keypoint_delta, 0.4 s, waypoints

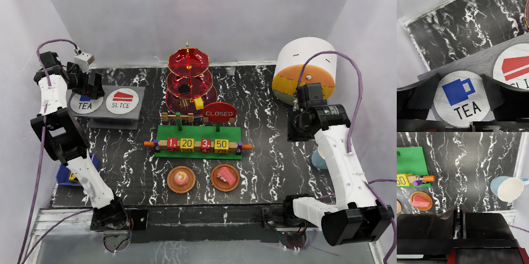R 293 738 412, 4 89 45, 100 0 -9, 5. L -446 785 673, 31 69 65, 91 0 -42, 91. Camera 940, -2 86 51, 100 2 0

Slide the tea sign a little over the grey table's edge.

R499500500506500498497500499 L490495467498508497485514488
